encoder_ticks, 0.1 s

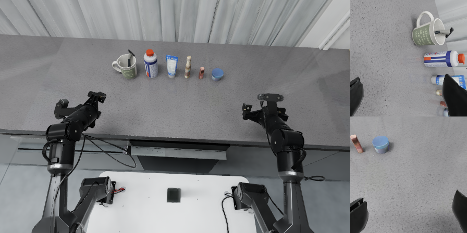R joints -8 49 -51 5 41 0, 274 -301 196, 82 -1 -57, -3 -100 -2, 90. L joints 6 48 -52 -12 46 -56, 259 294 193, 79 -2 -61, 54 -42 73, 81. Camera -109 8 795, 48 0 -88, 3 -100 2
1961,2604,1466,2102,2510,2051,90,2112,2596,1451,1916,2569,1406,81

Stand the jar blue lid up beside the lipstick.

1963,2643,1471,2094,2507,2046,91,2119,2645,1458,1966,2516,1396,82
